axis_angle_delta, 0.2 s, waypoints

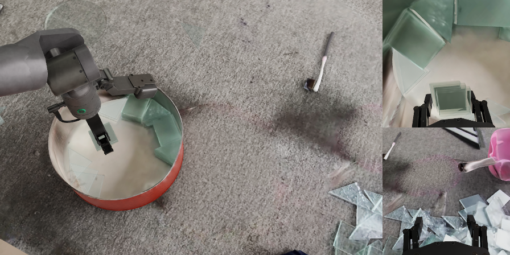R 476 -321 147, 79 23 -56, 27 -96 -2, 72. L 363 343 32, 1 0 -100, -57 -82 0, 60. Camera 135 10 826, 38 20 -90, 46 -89 0

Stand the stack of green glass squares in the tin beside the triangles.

left position: -0.1 0.1 -1.0; rotation: 0.46 0.89 -0.06 0.3; gripper: 1.9
